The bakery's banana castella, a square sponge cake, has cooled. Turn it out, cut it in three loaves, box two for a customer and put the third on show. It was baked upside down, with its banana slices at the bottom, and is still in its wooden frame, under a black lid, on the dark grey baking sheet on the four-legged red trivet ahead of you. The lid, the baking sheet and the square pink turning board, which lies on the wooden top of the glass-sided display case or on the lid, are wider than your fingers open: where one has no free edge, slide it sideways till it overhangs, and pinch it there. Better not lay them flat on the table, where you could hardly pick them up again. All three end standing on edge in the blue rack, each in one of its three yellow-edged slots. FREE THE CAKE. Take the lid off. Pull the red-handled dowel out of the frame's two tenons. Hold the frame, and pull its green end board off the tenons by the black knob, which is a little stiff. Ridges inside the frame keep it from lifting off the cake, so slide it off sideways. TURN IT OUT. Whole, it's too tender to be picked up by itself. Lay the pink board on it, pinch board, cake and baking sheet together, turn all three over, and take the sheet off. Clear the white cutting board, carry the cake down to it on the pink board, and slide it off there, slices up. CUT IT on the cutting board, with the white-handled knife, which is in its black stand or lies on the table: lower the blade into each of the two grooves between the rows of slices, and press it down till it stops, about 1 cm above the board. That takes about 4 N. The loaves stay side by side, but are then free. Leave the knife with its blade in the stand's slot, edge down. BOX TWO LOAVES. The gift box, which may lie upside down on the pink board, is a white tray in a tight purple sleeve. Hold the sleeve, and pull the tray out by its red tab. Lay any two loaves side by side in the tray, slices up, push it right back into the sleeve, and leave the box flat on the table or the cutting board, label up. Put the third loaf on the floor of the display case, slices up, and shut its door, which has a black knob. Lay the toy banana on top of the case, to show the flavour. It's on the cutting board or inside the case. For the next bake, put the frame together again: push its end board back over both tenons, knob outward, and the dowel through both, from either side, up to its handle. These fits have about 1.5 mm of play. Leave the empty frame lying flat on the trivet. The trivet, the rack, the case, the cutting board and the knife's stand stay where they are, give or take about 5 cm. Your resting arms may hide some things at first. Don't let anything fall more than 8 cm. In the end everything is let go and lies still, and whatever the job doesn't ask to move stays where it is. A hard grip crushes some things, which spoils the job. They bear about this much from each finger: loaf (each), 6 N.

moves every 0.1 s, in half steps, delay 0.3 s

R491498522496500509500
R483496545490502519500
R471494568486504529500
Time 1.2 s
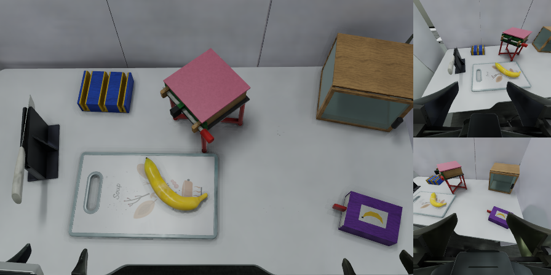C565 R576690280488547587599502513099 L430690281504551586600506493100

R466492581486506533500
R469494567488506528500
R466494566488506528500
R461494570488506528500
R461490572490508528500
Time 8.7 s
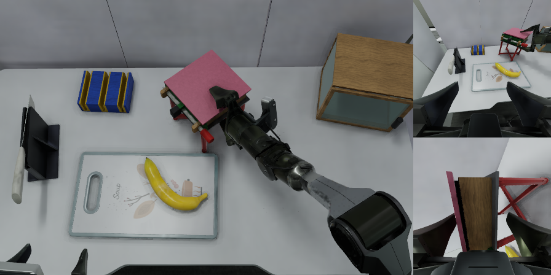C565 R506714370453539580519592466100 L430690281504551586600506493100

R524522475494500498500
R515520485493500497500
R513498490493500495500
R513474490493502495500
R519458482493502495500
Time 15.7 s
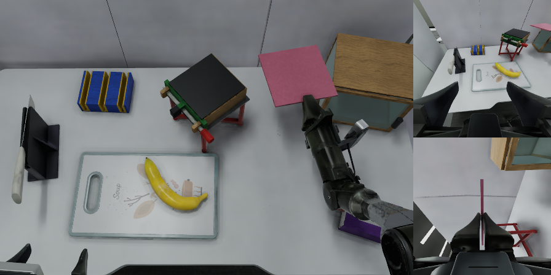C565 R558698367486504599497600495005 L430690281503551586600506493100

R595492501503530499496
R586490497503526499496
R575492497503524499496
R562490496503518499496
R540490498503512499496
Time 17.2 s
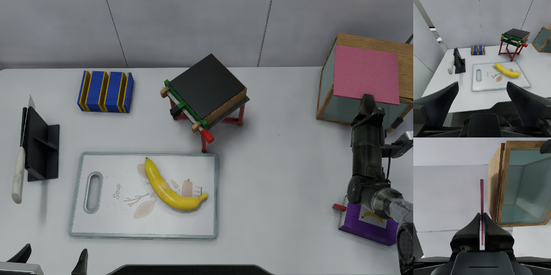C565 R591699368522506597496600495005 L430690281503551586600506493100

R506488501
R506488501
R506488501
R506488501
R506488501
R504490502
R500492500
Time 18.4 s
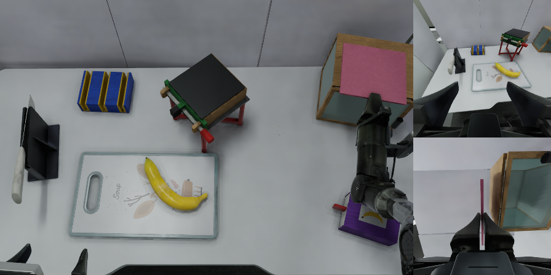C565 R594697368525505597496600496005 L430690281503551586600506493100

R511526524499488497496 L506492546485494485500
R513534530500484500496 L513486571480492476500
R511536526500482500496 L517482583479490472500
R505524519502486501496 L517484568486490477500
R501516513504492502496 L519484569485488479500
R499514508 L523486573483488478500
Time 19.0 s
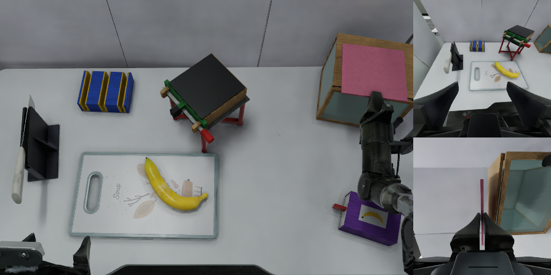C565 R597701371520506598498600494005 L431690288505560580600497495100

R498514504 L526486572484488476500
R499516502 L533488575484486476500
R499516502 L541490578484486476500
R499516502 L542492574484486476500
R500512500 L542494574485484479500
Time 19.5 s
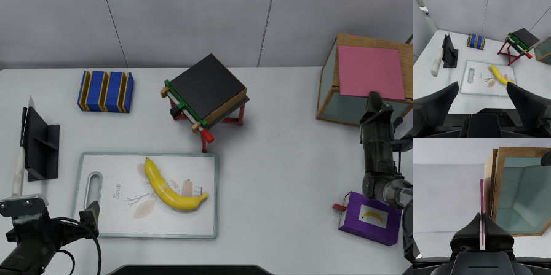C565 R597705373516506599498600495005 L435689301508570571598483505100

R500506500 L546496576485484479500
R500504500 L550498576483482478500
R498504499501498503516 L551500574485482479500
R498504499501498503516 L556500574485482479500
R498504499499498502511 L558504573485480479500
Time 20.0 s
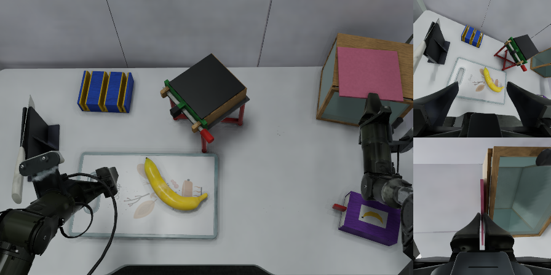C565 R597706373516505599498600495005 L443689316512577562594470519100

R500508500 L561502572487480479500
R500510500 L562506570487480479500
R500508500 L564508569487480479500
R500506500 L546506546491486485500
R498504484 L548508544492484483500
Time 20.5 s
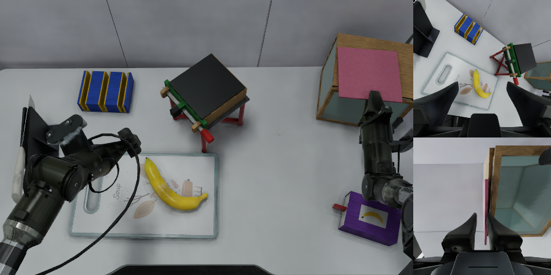C565 R597706373515504599498600496019 L454691331515583554585462536100

R496502468496500500500 L555510549490482483500
R495500456493500501500 L565512558487480479500
R496500464493500501500 L552508542490484483500
R498500464493500501500 L551510539489484485500
R498504460491500501500 L557512544488482482500
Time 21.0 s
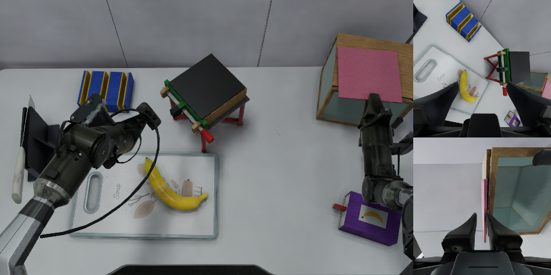C565 R597706371514505599497600495019 L463694343516585550576457549100

R495508455489500500500 L567516552486480481500
R497508466491500501500 L551514535489484485500
R498510480494500499500 L551514535489484485500
R500510489 L557514539489482485500
R499510491 L559514540489484485500
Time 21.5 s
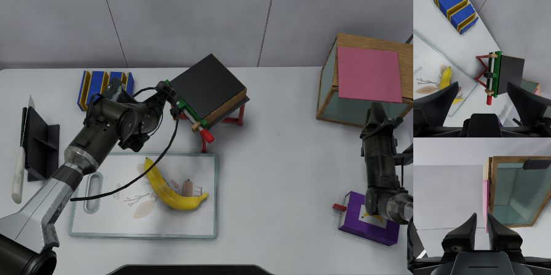C565 R596704364514507599497600493019 L474697353520586546563453561100

R499510491 L560524538490486487500
R499510491 L555528534491490490500
R501506494 L542522524494494493500
R500504496 L534524517496496494500
L529526513
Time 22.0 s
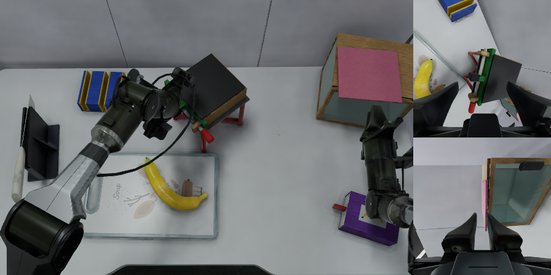C565 R596705363514509599497600492019 L484701363522587544552451571100

L528522510
L525520508
L519516506
L516514504
L513510501
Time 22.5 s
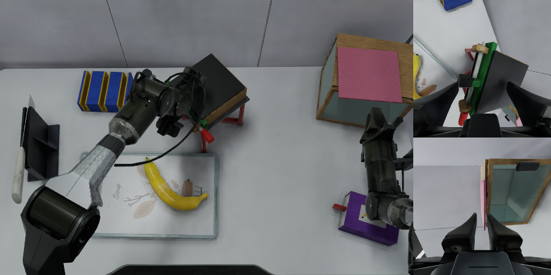C565 R596706362514510598497600491019 L489707366522588542549453573100

L510516498
L505520493
L504526491
L501530487
L501528487
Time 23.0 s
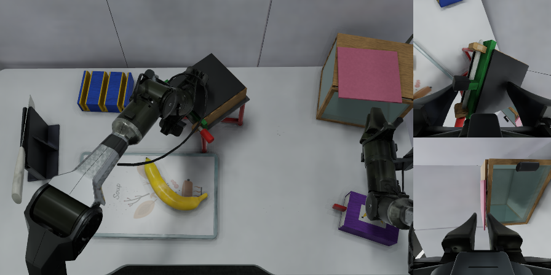C565 R596706362514510598497600491019 L490708368523587544548450572100

L501526487495500502500
L501526487492500503500
L501526487492502503500
L501526487492502503500
L501526487492502503500
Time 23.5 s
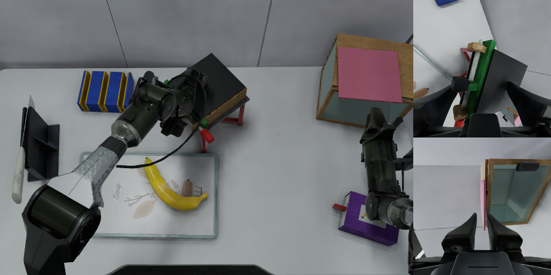C565 R596706362514510598497600491019 L490709368524585546547448571100

L501526487492500503500
L501524487492500503500
L493526482492500503500
L483530473492502503500
L477532468492502503500
L469534465491502505500
L464536463491502507500
L462540462489500506500
L460542461488500508500
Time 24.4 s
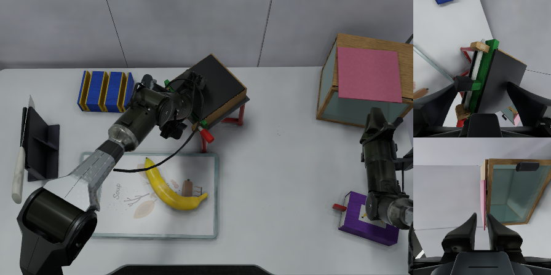C565 R596706362514510598497600491019 L490709367526584548546446570100

L457544462486500507500
L454546461485500509500
L452548460485500509500
L460544466485500509500
L469544471483500508500
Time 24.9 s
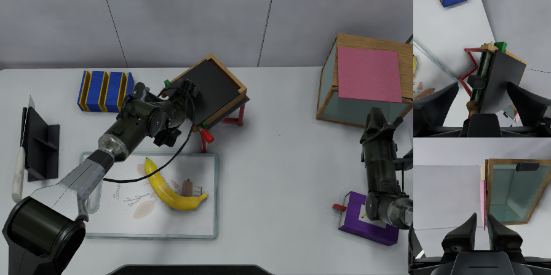C565 R596706362514510598497600491019 L486709363528582550546443568100

L473516476483498510500
L473488476483498510500
L465472465481498509500
L460456466486500507500
L454442465494500504500
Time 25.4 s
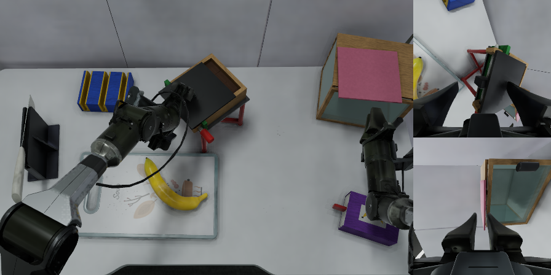C565 R596706362514510598497600491019 L484709360528583549547444568100

L454428470
L469438485507500499500
L484454496507500499500
L494470504507500499500
L496474505507500499500
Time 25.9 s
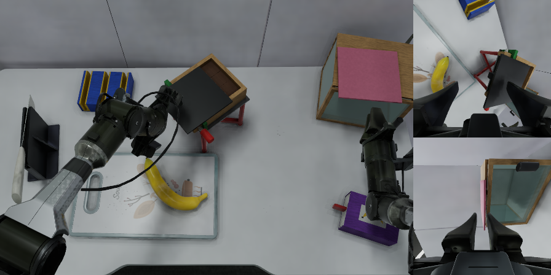C565 R596706362514510598497600491019 L476704352523589540549454574100

L497472507508498497500
L497472507508498497500
L497476507507500499500
L499482506
L499488506
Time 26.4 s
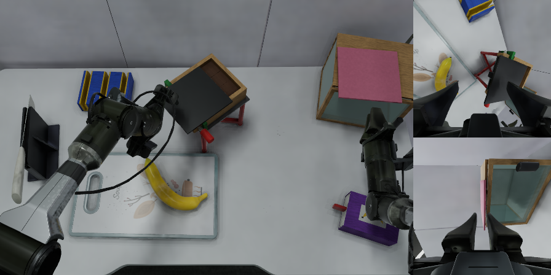C565 R596706362514510598497600491019 L475702351523589540549454574100

L500492504
L501496503
hold
hold
hold
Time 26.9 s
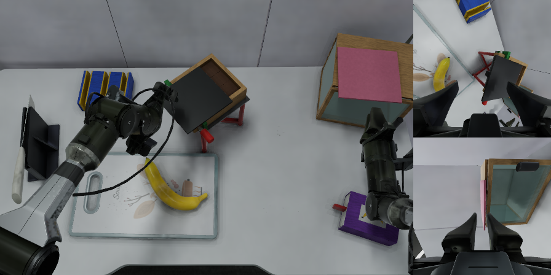C565 R596706362514510598497600491019 L475699352524588542549452573100

L502500501510498496500
L504502500519498491500
L508508497528496486492
L510512496529496484492
L515510495529496484486
L518508494529496482490
L518506493530494480486
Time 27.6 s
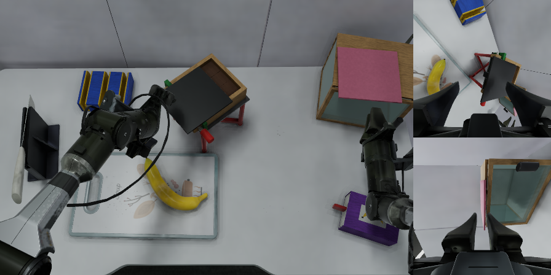C565 R596706362514510598497600491019 L474699352526581552545442568095

L517506492530494480490
L515506491528494479486
L512506492529496482491
L512506492529498482487
L512506492529498482491
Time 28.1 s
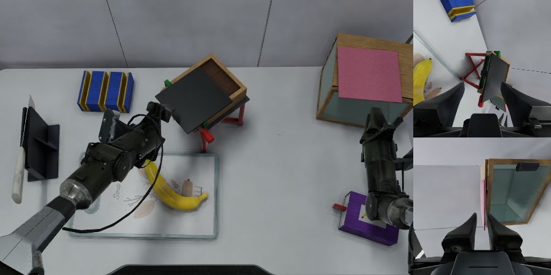C565 R596706362514510598497600491019 L476701351532565568536425555072

L512504492529496482487
L512506492528496481491
L511510494525496482487
L510512496524496484490
L510512496525496482487
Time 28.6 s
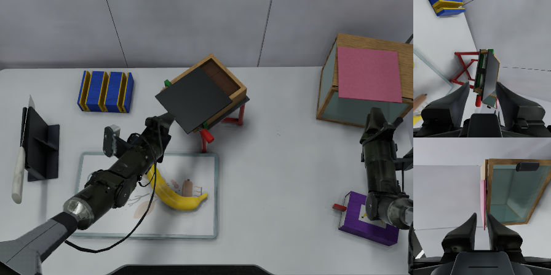C565 R596706362514510598497600491019 L478702350537545581526411538052

L510510498525498482491
L510510498523498482488
L510508498522498483491
L512508497521498485495
L512508498521498485500
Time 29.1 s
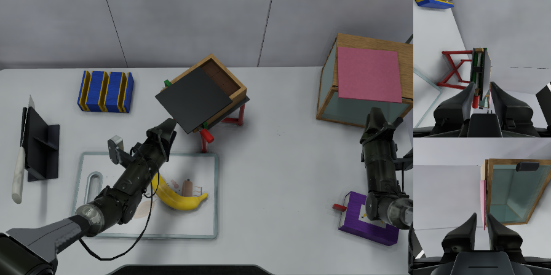C565 R596706362514510598497600491019 L480703350539525589515403520031

L512510507516496487500
L513510516511496489500
L515508526506494492500
L517502536505492493500
L513502525502494496500
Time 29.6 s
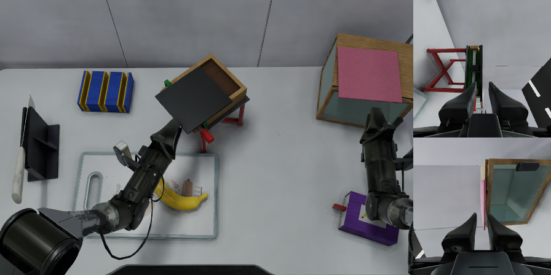C565 R596706362514510598497600491019 L483703352540507591506400505025

L506506511
L502510501
L503514499
L503514499497500501476
L503512499497500501476
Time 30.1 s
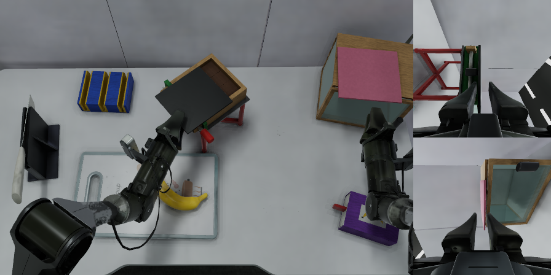C565 R596706362514510598497600491019 L485702357537503593503400502025

L501508498500500500490
L501506498
L501506498
L501506498
L501504498
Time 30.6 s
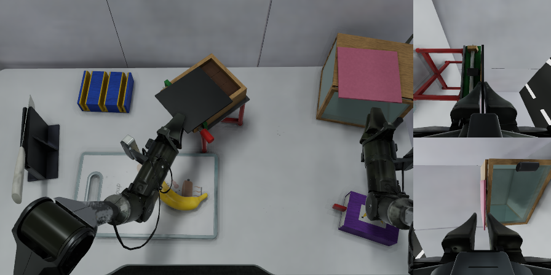C565 R596706362514510598497600491019 L485703357537503593503400502005

L501504498
L498480504498500504496
L495456507499500508496
L487436521498498519496
L476420536503496528496
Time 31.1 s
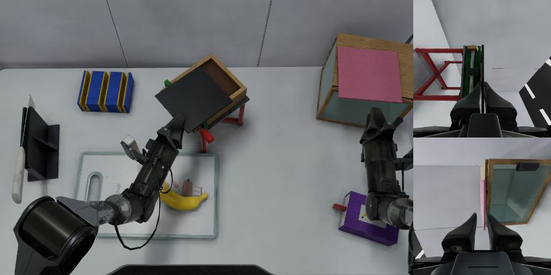C565 R596706362514510598497600491019 L485703357537503593503400502005

L463410552505494535496
L453408560506494542496
L446412566503496545496
L443418567501496548496
L440424564498498547496
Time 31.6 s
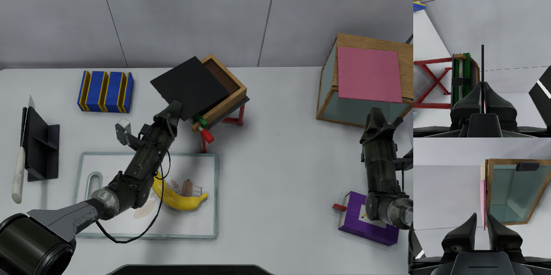C565 R596706362514510598497600491019 L482694362535513593520402506005

L440430559498498547496
L454444541499498534496
L454448537497500533496
L449452539493502536496
L444462539489504541496
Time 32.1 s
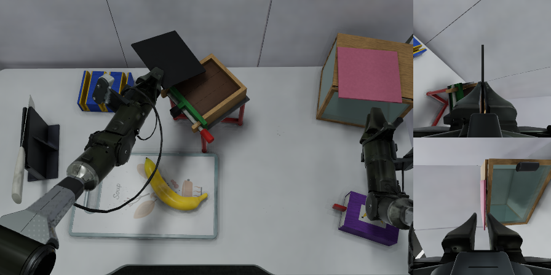C565 R596706362514510598497600491019 L472684376528527592550414511005

L439474537488506545496
L444490529483510545496
L449498524482510542496
L452504516481512540496
L451506512481514540496
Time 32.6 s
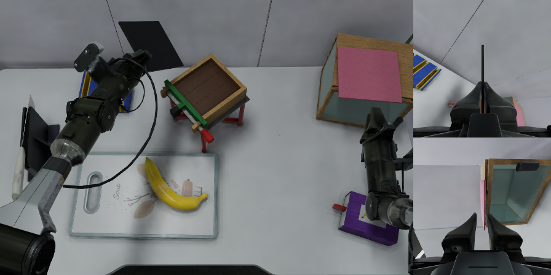C565 R596706362514510598497600491019 L463679383522543587573433515005

L450508509481516540496
L449510507479516539496
L449512507479518539496
L447514506479518539496
L447514506479520539496
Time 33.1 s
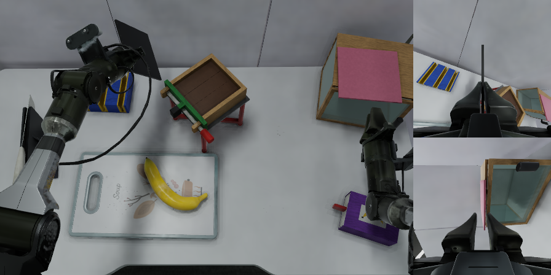C565 R596706362514510598497600491019 L455685386518563575590458514005

L448512504479518534496
L460504502487512525496
L464500502490510519496
L466498503492510518496
L468496504492508518496
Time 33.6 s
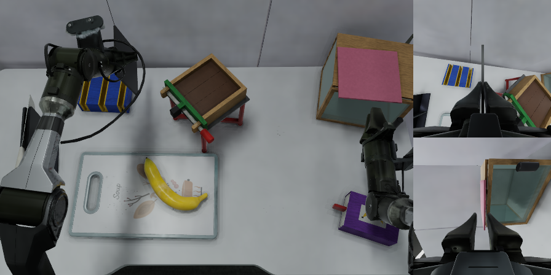C565 R596706362514510598497600491019 L447691387511579560598483505005

L469494502493506517496
L471492501495504513496
L471492501497504512496
L471492501497504512496
L472490503497504512496
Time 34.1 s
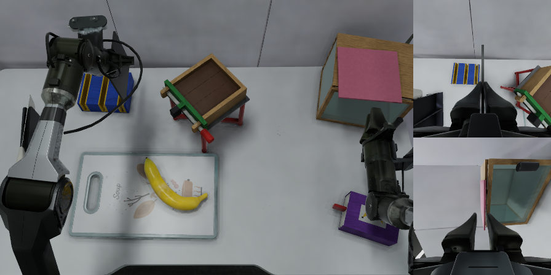C565 R596706362514510598497600491019 L443695387506585552600495497005

L477486503499502508496
L480482500
L484480502
L484478502506496502496
L486478503506496502496
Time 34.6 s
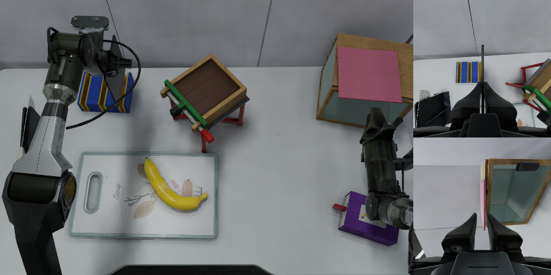C565 R596706362514510598497600491019 L441697387503588547600501492005

L486478503506496502496
L488478502
L491482501
L496486500
L500492500
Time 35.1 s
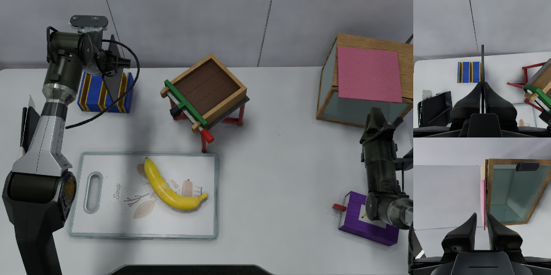C565 R596706362514510598497600491019 L440697387502588547600502492005

hold
hold
hold
hold
L501522509499500497496
